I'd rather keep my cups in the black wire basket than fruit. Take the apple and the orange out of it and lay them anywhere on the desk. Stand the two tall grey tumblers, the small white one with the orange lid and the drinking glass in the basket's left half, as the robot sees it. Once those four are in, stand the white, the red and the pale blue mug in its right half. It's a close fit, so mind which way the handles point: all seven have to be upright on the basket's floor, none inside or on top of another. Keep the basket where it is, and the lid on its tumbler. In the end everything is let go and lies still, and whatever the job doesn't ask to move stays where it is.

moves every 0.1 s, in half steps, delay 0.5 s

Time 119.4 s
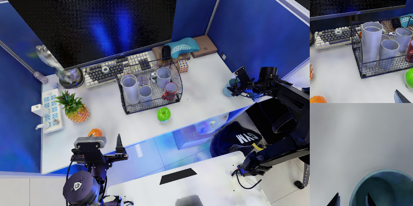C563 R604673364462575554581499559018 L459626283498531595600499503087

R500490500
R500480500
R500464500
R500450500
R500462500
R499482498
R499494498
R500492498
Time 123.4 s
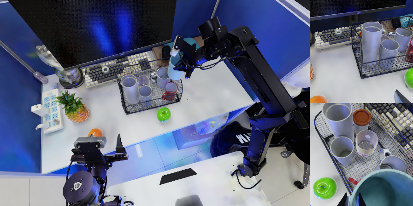C563 R518623352434573517525499597007 L459626283498531595600499503087

R483528504501492502494
R489512502
R494504501
R494504501
R496504499
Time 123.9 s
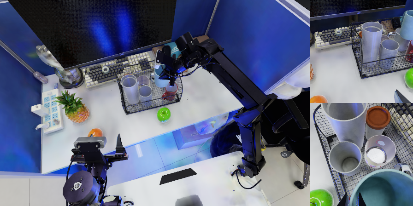C563 R506639353434575508512500599007 L459626283498531595600499503087

R496504499
R496504499
R496504499
hold
hold
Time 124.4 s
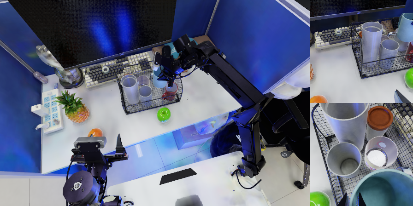C563 R504642354434574507509499600007 L459626283498531595600499503087

hold
hold
R496516501500498500494
R489532502500494500494
R487542503500492500494
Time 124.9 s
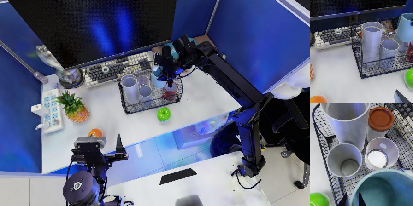C563 R503642354433574506509499600007 L459626283498531595600499503087

R487542503500492500494
R491544504502494500494
R493542502502494500494
R495542503502494500494
R495542503501492502494
R497546503502494500494
R501540504502494500494
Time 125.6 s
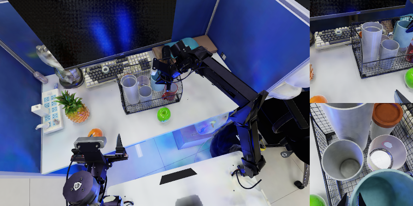C563 R502651354433575502504500600007 L459626283498531595600499503087

R501530506
R501516504
R501514502
R503514503500498500494
R503514503
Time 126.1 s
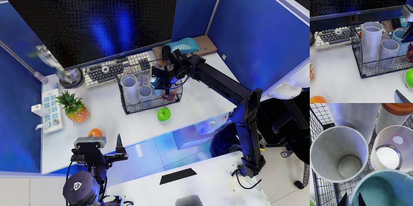C563 R501663354434575499499500600007 L459626283498531595600499503087

R503514503
R503508503
R503508503
R501512502500498500494
R504510501
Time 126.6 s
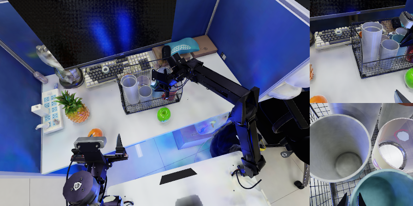C563 R501668354434575498497500600007 L459626283498531595600499503087

R504506501
hold
hold
hold
hold
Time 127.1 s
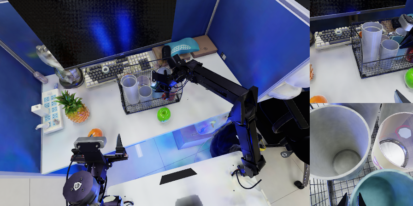C563 R501670354434575498496499600007 L459626283498531595600499503087

R500500500500500500514
R500498500500500500513
R500500500500500500510
hold
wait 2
R502480500
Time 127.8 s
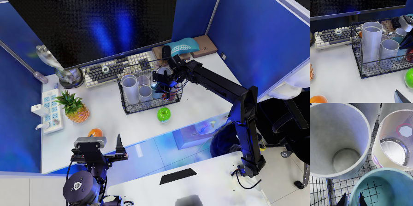C563 R501671354434575498496499600013 L459626283498531595600499503087

R504460499
R513448499
R519446497
R515462496
R509482496
R505496497
R501498496
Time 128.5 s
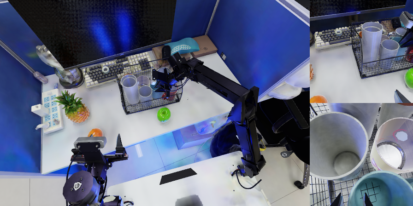C563 R501667355433574498495499600019 L459626283498531595600499503087

R501498496
R501498496
hold
hold
hold
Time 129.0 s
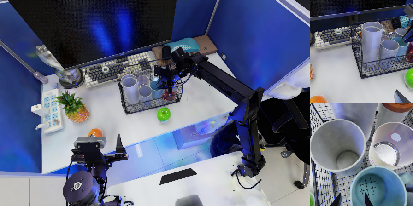C563 R503661355434575498496499600019 L459626283498531595600499503087

R516478483499508504514
R533460467500516508514
R553438459502528517522
R566432458503536521515
R575438461505540522522
R579442464505540520515
R583444465508542518522
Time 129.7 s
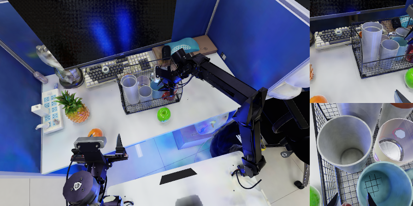C563 R506660351434575498497501600028 L459626283498531595600499503087

R583446463508542518515
R585446463508542518522
R585446463508542518515
R580450466508540516508
R573456471509536515500
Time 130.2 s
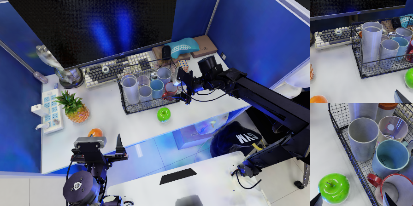C563 R523644338425564517522500597063 L459626283498531595600499503087

R558468481505530512500
R546478487502526507500
R527494498500518502500
R515504508498512500500
R505508512498506500500
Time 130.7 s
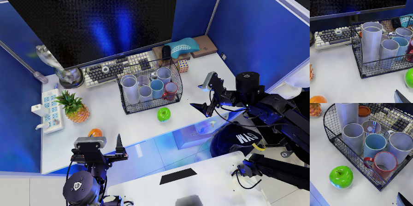C563 R541632326424551540546499589087 L459626283498531595600499503087

R503506511
R502504511
R502504511
R502502509
R502500507
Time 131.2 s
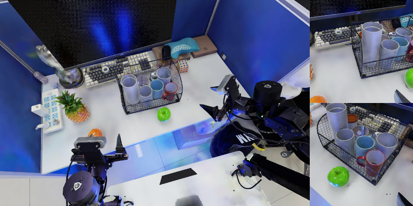C563 R550626321428545552558499581087 L459626283498531595600499503087

R501500504
hold
hold
hold
hold
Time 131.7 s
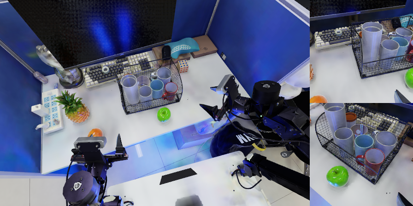C563 R550626322428546553559500581087 L459626283498531595600499503087

hold
hold
hold
hold
hold
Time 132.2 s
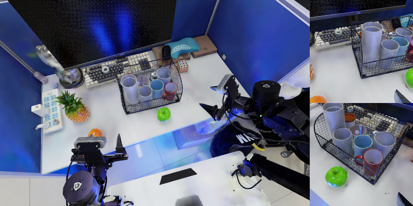C563 R550626322429545553560499580087 L459626283498531595600499503087

hold
hold
hold
hold
hold
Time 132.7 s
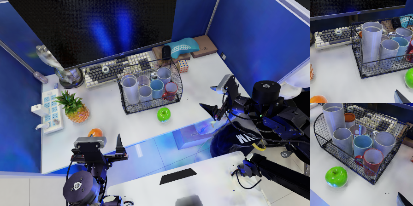C563 R550626322429545554560499580087 L459626283498531595600499503087

done
